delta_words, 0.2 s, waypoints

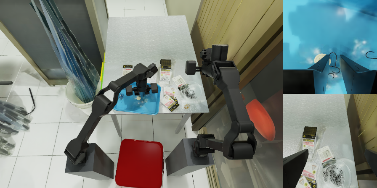R 297 630 529, -1 66 75, 100 0 2, 86. L 7 892 506, -1 100 -1, 99 1 11, 15. Camera 912, 1 87 50, 100 -1 0

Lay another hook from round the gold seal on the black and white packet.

R right 1 tipaway 0 L left 1 down 8 tipaway 0 open 5
